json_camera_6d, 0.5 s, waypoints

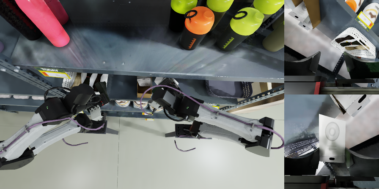R 145 -65 693, -6 -55 83, -69 -57 -44, 78. L -218 -31 681, 34 -27 90, -81 40 43, 87. Camera 831, 0 -31 -95
{"right": {"position": [0.145, -0.065, 0.693], "rotation": [-0.719, 0.602, 0.347, -0.692, -0.574, -0.437], "gripper": 0.078}, "left": {"position": [-0.218, -0.031, 0.681], "rotation": [0.475, 0.876, 0.081, -0.812, 0.400, 0.426], "gripper": 0.087}}

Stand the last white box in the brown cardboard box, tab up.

{"right": {"position": [0.076, -0.070, 0.644], "rotation": [-0.202, 0.814, 0.544, -0.975, -0.118, -0.186], "gripper": 0.037}, "left": {"position": [-0.218, -0.031, 0.681], "rotation": [0.475, 0.876, 0.083, -0.812, 0.400, 0.425], "gripper": 0.087}}
